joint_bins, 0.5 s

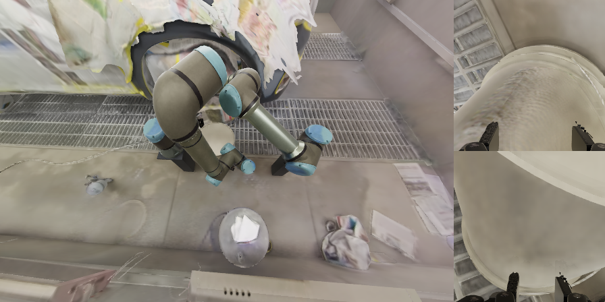R joints 148 -26 57 -93 -84 -9, 220 263 281, -34 -34 -88, -88 44 17, 34. L joints 329 -52 125 -135 -75 167, -1 2 264, 45 26 -85, -85 41 -33, 65. Camera -352 5 1147, 43 4 -90, 5 -100 -2

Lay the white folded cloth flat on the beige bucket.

128 119 132 127 129 128 98 121 126 126 132 130 124 255
